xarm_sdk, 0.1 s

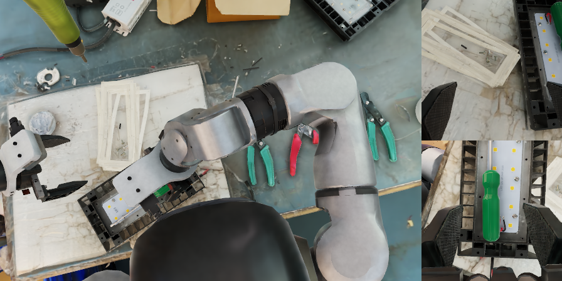R 154 76 103, -20 43 -88, 91 41 0, 51. L 229 214 93, 12 -73 -68, -96 -27 11, 82. Camera 93 0 663, 20 -5 -98, -23 -97 0
right.set_servo_cartesian([154.5, 76.0, 103.1, -180.0, -28.3, 114.5])
right.set_gripper_position(523)
left.set_servo_cartesian([228.9, 213.9, 93.0, 170.5, -46.6, -67.4])
left.set_gripper_position(847)

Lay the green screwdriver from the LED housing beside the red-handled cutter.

right.set_servo_cartesian([154.5, 76.1, 103.2, -180.0, -28.3, 114.5])
right.set_gripper_position(518)
left.set_servo_cartesian([228.8, 213.9, 93.0, 170.6, -46.7, -67.5])
left.set_gripper_position(850)
